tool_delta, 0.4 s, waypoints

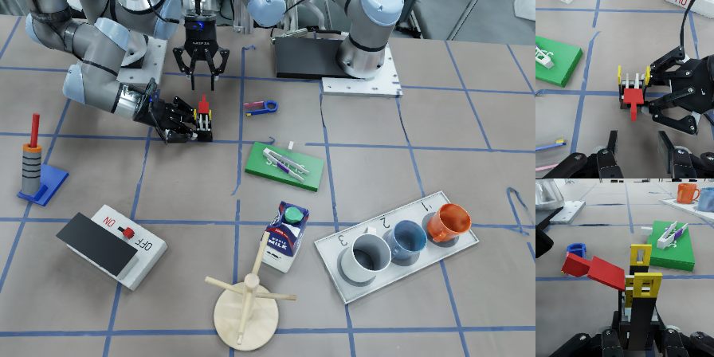R -116 744 579, 87 50 1, 1 0 -100, 36. L -114 665 663, 2 85 -52, -100 -1 -5, 44. Camera 772, 7 86 51, 100 -8 0

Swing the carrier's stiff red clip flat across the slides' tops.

R500500500501500499464 L486496522499500503499
